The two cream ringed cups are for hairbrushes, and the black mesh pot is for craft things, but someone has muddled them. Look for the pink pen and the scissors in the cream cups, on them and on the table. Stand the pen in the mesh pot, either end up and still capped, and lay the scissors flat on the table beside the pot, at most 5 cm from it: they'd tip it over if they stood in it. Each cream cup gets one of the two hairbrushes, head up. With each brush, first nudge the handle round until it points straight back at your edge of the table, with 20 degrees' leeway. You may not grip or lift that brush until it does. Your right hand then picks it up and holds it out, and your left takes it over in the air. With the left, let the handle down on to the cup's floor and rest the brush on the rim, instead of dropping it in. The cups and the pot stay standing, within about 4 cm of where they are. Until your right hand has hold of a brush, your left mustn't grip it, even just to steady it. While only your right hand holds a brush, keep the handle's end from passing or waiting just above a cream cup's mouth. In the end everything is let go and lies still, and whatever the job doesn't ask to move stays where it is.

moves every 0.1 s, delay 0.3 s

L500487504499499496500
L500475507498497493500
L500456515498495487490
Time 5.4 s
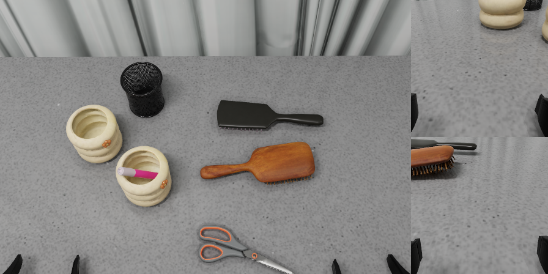C561 R573708298490534594599500510100 L424708299501531595600509496100

L500441522499494484490
L501437530499493481489
L502437535499493480494
L505443538499494482500
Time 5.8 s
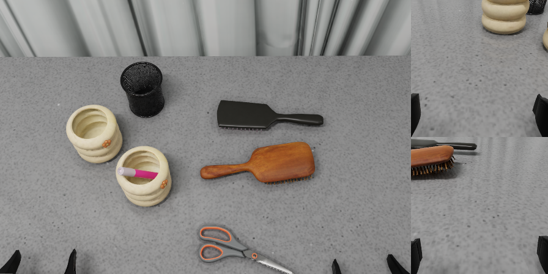C561 R573708298490534594599500510100 L424700302500536593600500500091

L508449540499495484500
L515462535498499491500
L521470531499503497500
L528479525499507503481
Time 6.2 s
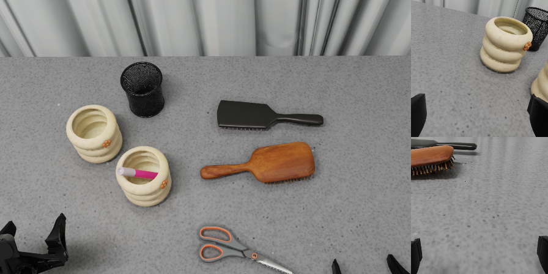C561 R573708298490534594599500510100 L425683313502539592598480507086

L532483522500511507481
L537487519500513509472
L539488518501514510481
L527488512502509507491
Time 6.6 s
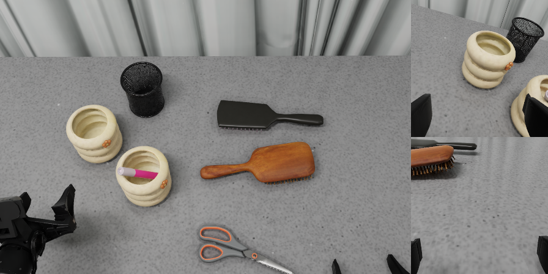C561 R573708298490534594599500510100 L433678322508543590598481501068

L525489509503508506488
L524491507503508505488
L525490507503508505494
L521489506504507505500
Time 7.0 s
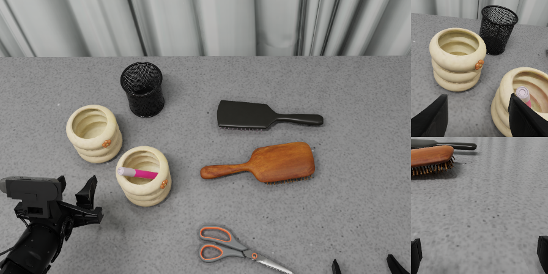C561 R573708298490534594599500510100 L444679327516547587599490487044

L518488505504506503500
L514488504505504502500
L512488503505503501500
L510487502505503501500
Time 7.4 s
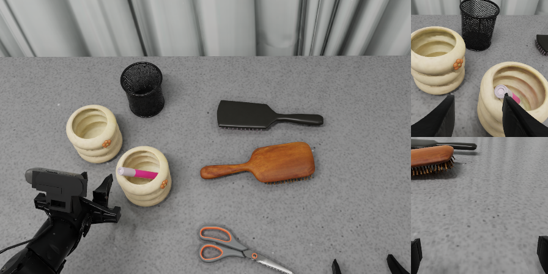C561 R573708298490534594599500510100 L452681329521549585598496479038

L508487502504503501500
L507488502504502501500
L507487502504502502500
L506486502504502501500
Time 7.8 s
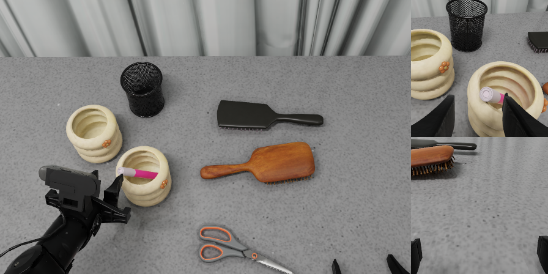C561 R573708298490534594599500510100 L456682330524548584597497474038

L502485502504501500500
L500485501504500500500
L498485501504499500500
L498485501504499499500
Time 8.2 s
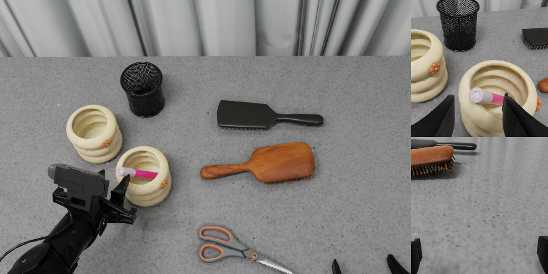C561 R573708298490534594599500510100 L458682330525549584596499471038

L497485501504499499500
L497486501504499500500
L497487501503499500500
L497490500
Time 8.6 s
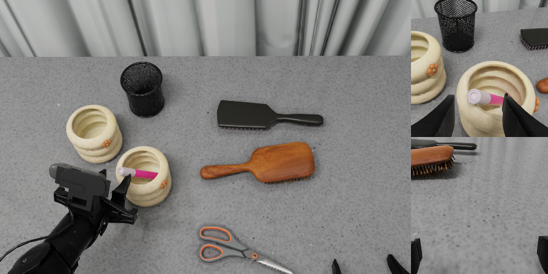C561 R573708298490534594599500510100 L459682330526548584596499471038

L497494499
L497498499
hold
hold
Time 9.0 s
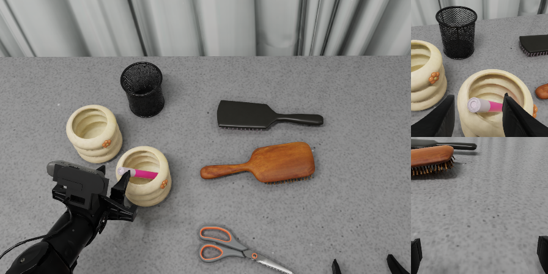C561 R573708298490534594599500510100 L458679330526546585596499471038

hold
hold
L500495502497498504500
L500489505495497508500
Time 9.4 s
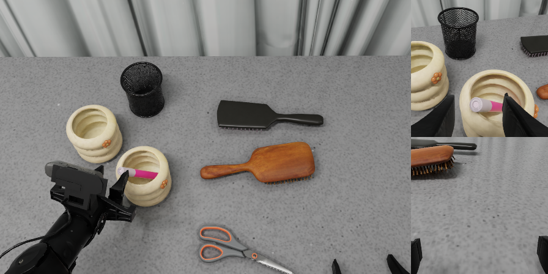C561 R573708298490534594599500510100 L458679330525546585596500472038

L501487506490497513500
L502491506485498516500
L503497502482503517500
L504502499481507516500
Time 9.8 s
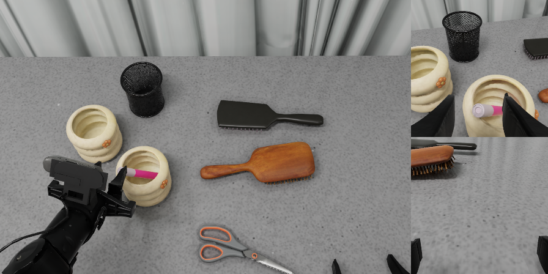C561 R573708298490534594599500510100 L458674332520550585597504475038

L504507496483513513500
L503509496484516510500
L503510497488520505500
L504509498491522501500
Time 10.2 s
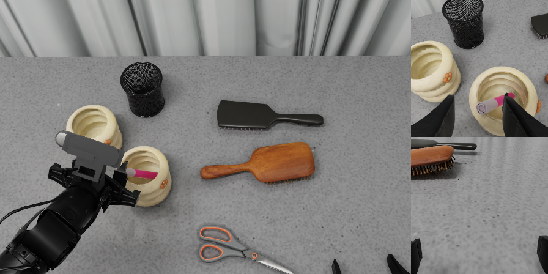C561 R573708298490534594599500510100 L459671331514568572593515468038

L504509499496524498500
L504507501500524495500
L502506503503522494500
L501505503505520493500
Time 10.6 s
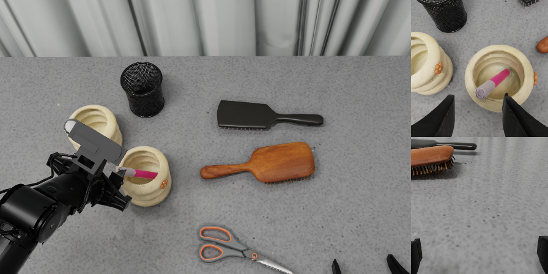C561 R573708298490534594599500510100 L458674330525577559583515446038

L501503503505516492500
L501502503505513491500
L500503503505512491500
L503503502502508492500
